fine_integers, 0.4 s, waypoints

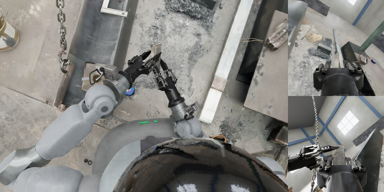R 418 -31 400, 89 39 21, 43 -66 -61, 44. L 439 -25 425, 66 -64 -40, -43 -75 50, 41. Camera 119 33 1240, 19 -1 -98, -5 -100 0
41783,-3098,39968,-15739,2068,-16803,4428,43946,-2491,42482,21626,-2162,11176,4133

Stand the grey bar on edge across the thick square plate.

41776,-3100,39954,-15729,2065,-16804,0,44131,-2640,42282,21657,-2189,11195,3995
